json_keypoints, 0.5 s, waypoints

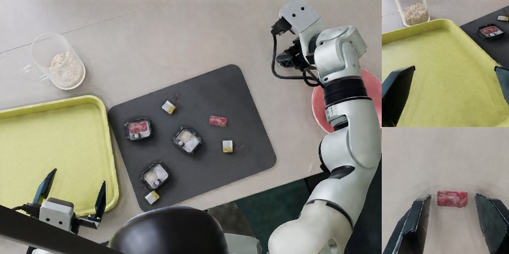R 347 -269 14, 31 27 -91, 43 -90 -12, 42. L 198 153 40, 85 -42 -31, -45 -89 -5, 82. Camera 78 -18 946, 18 -4 -98, -23 -97 0
{"right": {"points": [309.8, -301.6, 123.1, 333.8, -241.0, 17.7, 360.4, -296.8, 10.1]}, "left": {"points": [95.9, 203.1, 77.6, 174.9, 107.4, 37.5, 221.4, 198.4, 42.6]}}

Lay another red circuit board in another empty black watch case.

{"right": {"points": [309.0, -301.2, 120.9, 337.1, -250.3, 13.8, 355.2, -287.8, 9.0]}, "left": {"points": [95.9, 203.2, 77.7, 174.9, 107.4, 37.6, 221.4, 198.5, 42.6]}}
